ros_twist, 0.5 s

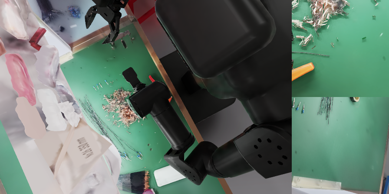R 275 -335 185, 79 22 -58, 29 -96 2, 95. L 200 -47 39, 2 -21 -98, -99 -12 0, 27. Camera 234 77 1001, -5 -10 -99, -89 46 0

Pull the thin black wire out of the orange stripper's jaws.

right_twist: {linear: {x: 0.000, y: 0.000, z: 0.000}, angular: {x: 0.00, y: 0.00, z: 0.00}}
right_gripper: {position: 0.095}
left_twist: {linear: {x: -0.004, y: -0.003, z: -0.023}, angular: {x: 0.00, y: 0.01, z: -0.01}}
left_gripper: {position: 0.014}
